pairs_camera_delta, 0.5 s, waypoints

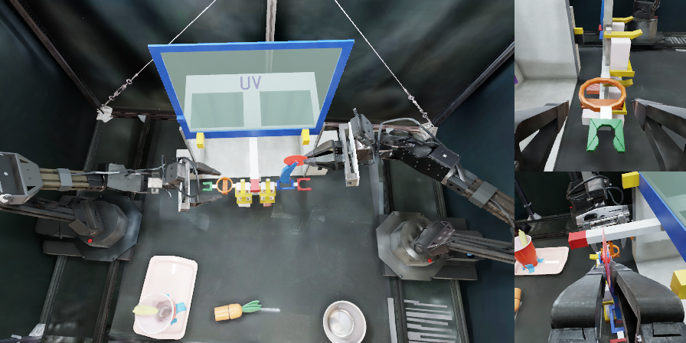R 118 -28 735, -98 9 18, 1 -87 50, 2. L -113 38 892, 96 4 28, 6 93 -36, 61. Camera 1000, 1 -39 -92

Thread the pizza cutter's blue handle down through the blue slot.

R: position x=-2 y=+2 z=+6 rotation rx=-1.7 ry=-0.1 rz=+0.0 grip=-2 | L: position x=+18 y=+0 z=+9 rotation rx=-0.8 ry=-0.1 rz=-0.3 grip=+1
